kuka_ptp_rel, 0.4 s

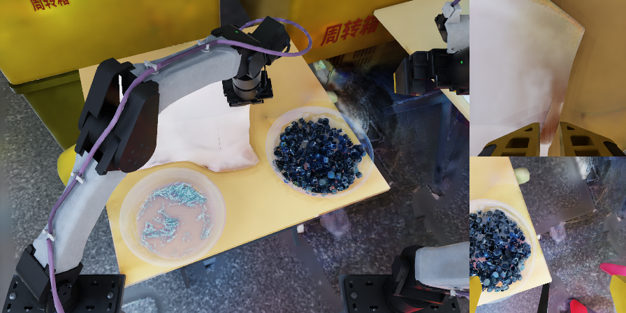R joints -11 78 82 -68 -8 -10, 308 -346 244, 44 5 -90, 3 -100 -4, 92. L joints -43 139 123 -54 -12 -47, 428 -35 64, 38 -6 -92, 10 -99 11, 10. Camera -125 4 716, 52 -1 -86, 0 -100 1

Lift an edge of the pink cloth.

R: PTP_REL {A1 0.22, A2 0.18, A3 0.26, A4 -0.24, A5 0.12, A6 0.22}
R: GRIP(93.0)
L: PTP_REL {A1 0.07, A2 0.34, A3 0.56, A4 -0.54, A5 0.31, A6 -0.39}
L: GRIP(0.0)
